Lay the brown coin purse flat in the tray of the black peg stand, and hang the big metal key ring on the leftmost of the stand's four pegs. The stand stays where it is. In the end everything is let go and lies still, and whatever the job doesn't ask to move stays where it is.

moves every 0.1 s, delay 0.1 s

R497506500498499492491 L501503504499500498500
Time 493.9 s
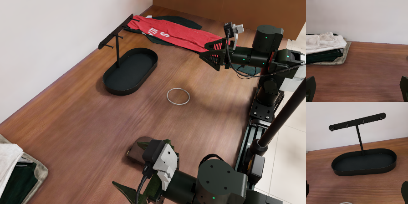C546 R537608412406508534535522591095 L481607308412508546546493589096

R494513499496499484491 L503506509497501496500
R492513498495498480485 L504509513496500494500
R491504498496498481489 L504507512495499494500
R491501500497499482486 L503505512495497494500
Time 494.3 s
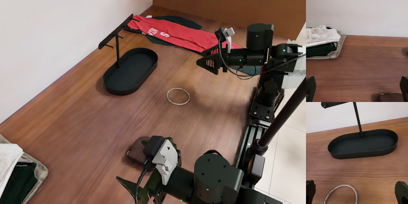C546 R535617411410533529537522590077 L484612314416518551550495586096

R490502501498499481490 L503502512495496494500
R490503501498499481485 L503499515496495494500
R489503501498498481490 L501494515497495495500
R488502502498498482486 L500495516497494494500
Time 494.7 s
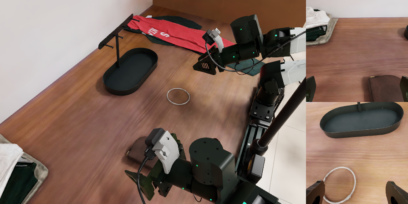C546 R533623410422558524541518590058 L487620320420533550553499585096

R487502502498498482490 L500496518497494493500
R487502501498498482485 L501496520498495493500
R486503501498498482490 L500495521499495493500
R486503502498498482486 L500496522500496493500
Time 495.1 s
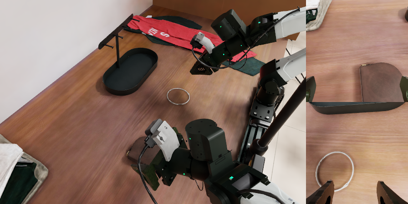C546 R531629410438577518543513589041 L490625325424547546553502585096

R485503502498498482490 L500497523500496493500
R484504502498498482493 L501501522500497494500
R484505501498497482500 L501503522501498494500
R486500502499498489500 L499498517503498497500
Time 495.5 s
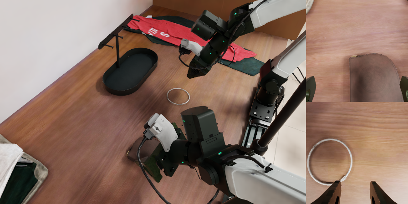C546 R529635409464593510544507590028 L492633330431560540552504585096

R486500502499498491500 L498495517504498498500
R487500502499498491500 L498495517503499498500
R487502501499498490500 L498498517502499497500
R489499501500498494500 L498494516504499499500
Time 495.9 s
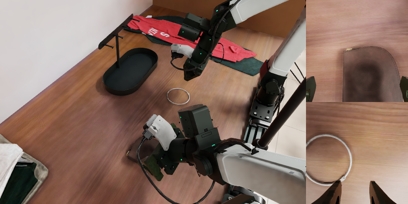C546 R528638409478597506544505590028 L492636332433565536551505586096

R489498501501498495500 L499493516505500499500
R490498501501498495500 L499493516504500499500
R489499501500498494500 L499494516503500499500
R490500501500498494500 L498494517504501499500
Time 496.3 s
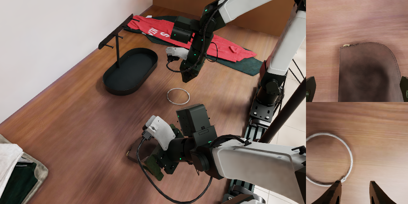C546 R527639409485599504544503590028 L493639333435567535551504586096

R489500501500498495500 L498494516504501499500
R490500501501498495500 L498494516504501499500
R491498501501498498500 L498492514504500500500
R491496501 L497489514505500500500
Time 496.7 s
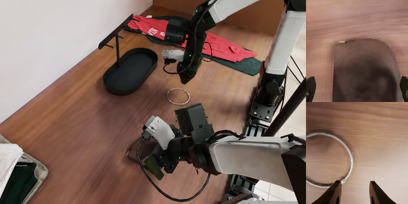C546 R526641409493600502543502590028 L493641334437569535552504585096

R492495501 L497487513505500501500
R493495501 L497487513505500501500
R493495501 L497488512505500501500
R495496501 L497488512505500501500
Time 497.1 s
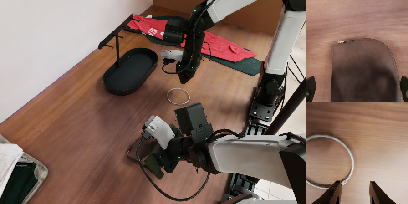C546 R525640409492600502543502590028 L493640335437569535552503586096

R497498501 L497491509503500501500
L499494506
L500497503
hold
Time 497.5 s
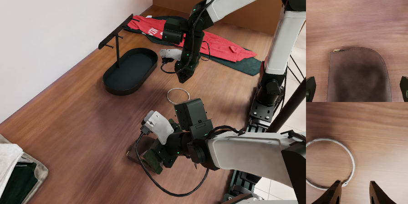C546 R524639409492600503542501591028 L493638337437568537552501586096

hold
hold
R500503500500499499500 L499503500500499500500
R499506500 L498506499499498500500
R499506499 L498506499
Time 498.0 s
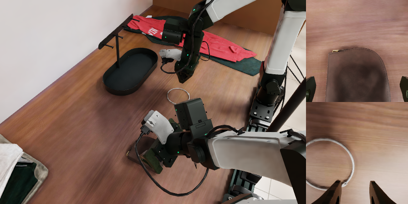C546 R524640409493600503542500591028 L493638338437568537552501586096

R499506500500500499500 L498507498499497499500
R498507500 L497507498500496500500
R497506500 L497506498500496500500
R497506500500500500500 L498506497499497500500
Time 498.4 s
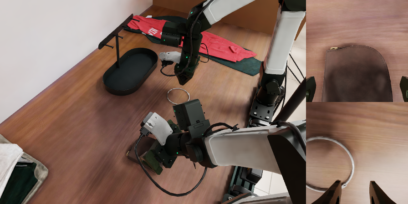C546 R525642409495600502541500591028 L492641338437569536550500587096

R497507500499500499500 L499507497499497499500
R497507501 L498506498
R496506501 L498506498
R496506501499501501500 L498507498499498500500
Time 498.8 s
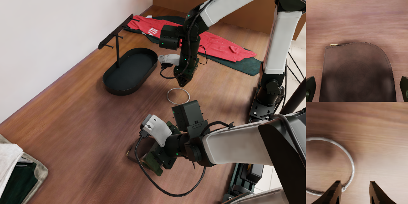C546 R525644409498600502541499591028 L492643338438570534548500588096

R497506501 L499507497498498499500
R497507500499501500500 L499508496498497499500
R497508500 L499507497499497499500
R497507501 L499506497
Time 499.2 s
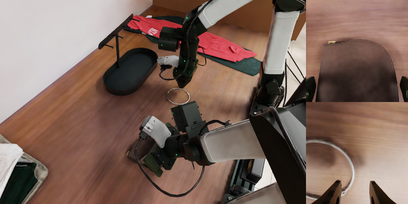C546 R524646409499600502541499591028 L492646337438572532547501588096

R498507500499501500500 L498506498
R500508500 L498507498499498500500
R499507500499501499500 L499508496498498499500
R500508500498501499500 L499505496
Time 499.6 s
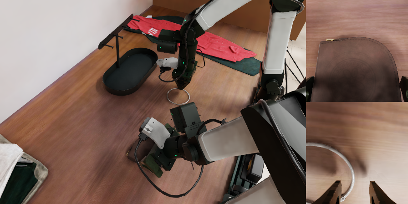C546 R524648409500600501541499591028 L492648338439573531546500589096

R501508500498501499500 L499502497
R501507500 L498501498
R501507500498501499500 L498501498
R502509500498501498500 L499500498
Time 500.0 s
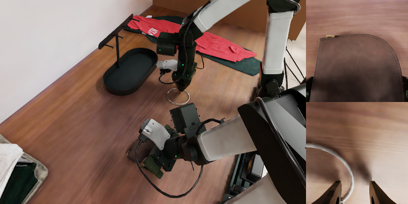C546 R525650408502600501541498591028 L492648337439573531546500589096

R502509499 L499500498
R500500500500500500500 L500500500500500500500
hold
hold
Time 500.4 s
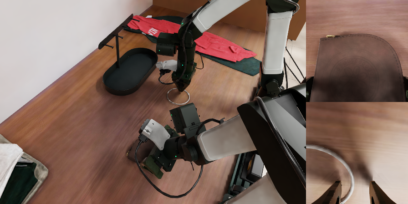C546 R525650409503600500540498591028 L492648337439573531545500589096

hold
R500500500500500500472 L500500500500500500465
R500500500500500500472 L500500500500500500465
R500501500500500500492 L500500500500500500478
L500500500500500500479
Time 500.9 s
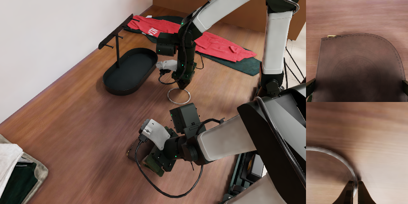C546 R525650409503600501540498591004 L492648337439573531545501589082

L500500500500500500479
hold
R495487501501500505496 L499488504505500502490
R490474503503500510496 L497476508509500504490
R494470513505500515496 L496467518512501505490
R500471523507501518496 L496464526512502505490
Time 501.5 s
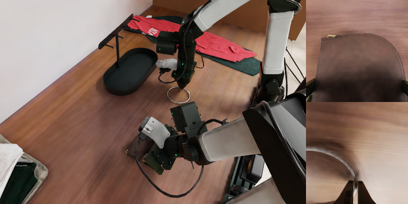C546 R522646409496600503540499592004 L491643339437569535545496589082

R508482523505501513496 L498472524509502503490
R517490526505501509496 L500480530505503501490
R517491527506500511496 L502488536500505499490
R518488530507500513496 L503492543498506498490
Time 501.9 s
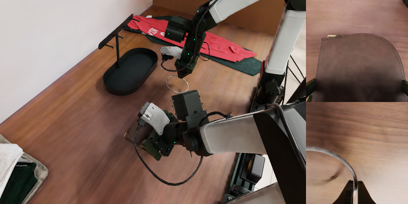C546 R524641418480598509541500591004 L490636350437565541548491587082

R517486530507500513496 L504495543497507498490
R517487528506500513496 L504496544497507498490
R517488527505499513496 L505496544497508497490
R516488525505499514496 L506497545496508497490
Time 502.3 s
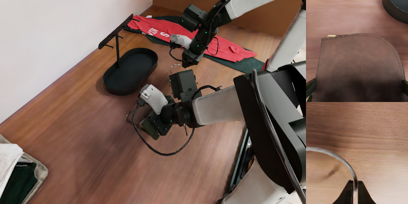C546 R528636429467592519544497590004 L490635364440568542553494585082

R515488524505498514496 L506497546496508497490
R515489522505497514496 L506497546496509497490
R512489519505497515496 L506497546496509498490
R509489515505497515496 L507497546496510498490
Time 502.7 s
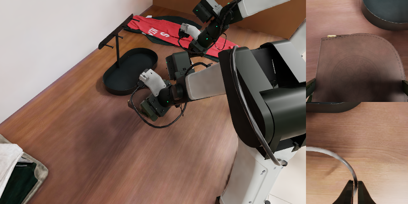C546 R531632439455585526546497589004 L491634377445572542557496582082

R508489512504497515497 L508497546496510497490
R506488509504497515496 L507497545496510497490
R504487507505497515497 L507497546496510497490
R503487505505497516497 L508498546496510497490
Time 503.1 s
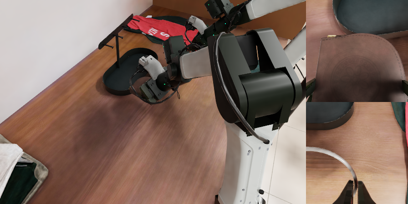C546 R533628446443575533547497588004 L491633392450575543562497578082

R503488504504498516497 L508499546496510497490
R502488502504498515497 L508499546496510497490
R501488501504498515497 L508498545496510498490
R501485502505499518497 L504499544496510498490
